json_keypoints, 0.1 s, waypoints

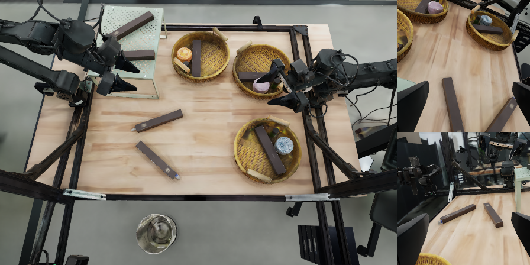R -62 -222 200, -31 95 1, 94 31 -16, 81. L -45 183 237, -12 -82 -56, -94 -9 34, 81. Camera -438 -11 854, 34 0 -94, 0 -100 0
{"right": {"points": [-24.5, -335.7, 199.4, -109.2, -237.3, 208.4, -14.9, -206.1, 192.6]}, "left": {"points": [-29.8, 281.8, 304.1, -91.7, 178.9, 254.1, 2.5, 188.1, 219.9]}}

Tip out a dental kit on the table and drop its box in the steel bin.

{"left": {"points": [-49.1, 249.7, 318.2, -104.4, 157.9, 244.4, -10.3, 179.3, 215.9]}}
